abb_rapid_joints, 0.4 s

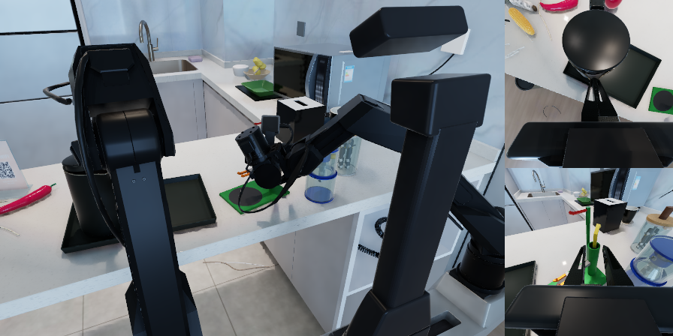R joints 54 138 -94 -17 -83 29, 419 -18 160, 88 -46 -10, -46 -89 0, 28. L joints 4 99 -82 34 10 -14, 393 383 204, 58 23 -78, 36 -93 0, 0. Camera -278 333 533, 80 -34 -49, -39 -92 0
T_ROB_R: MoveAbsJ [54.4,138.0,-94.0,-16.6,-82.7,28.7], vmax, fine, tool0;
T_ROB_R: g_MoveTo 27.9;
T_ROB_L: MoveAbsJ [3.7,98.8,-82.2,33.6,10.3,-14.4], vmax, fine, tool0;
T_ROB_L: g_MoveTo 0.0;

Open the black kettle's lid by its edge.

T_ROB_R: g_MoveTo 27.7;
T_ROB_L: MoveAbsJ [3.6,99.6,-83.9,35.2,10.2,-15.0], vmax, fine, tool0;
